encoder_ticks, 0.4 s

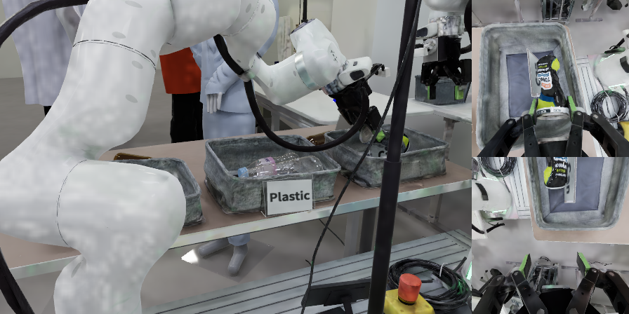R joints 16 -31 -30 -136 -17 97 -92, 337 -543 191, -19 0 -98, 98 0 -19, 84. L joints -35 34 -31 -91 -17 146 47, 337 -311 116, -15 -57 -81, -99 6 14, 56. Camera -504 401 438, 88 -34 -34, -36 -93 0
2225,1691,1707,500,1860,3153,1001,84,1649,2432,1700,1012,1856,3710,2586,56

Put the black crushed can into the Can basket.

2225,1693,1707,501,1859,3153,1001,84,1653,2462,1692,993,1850,3753,2611,16
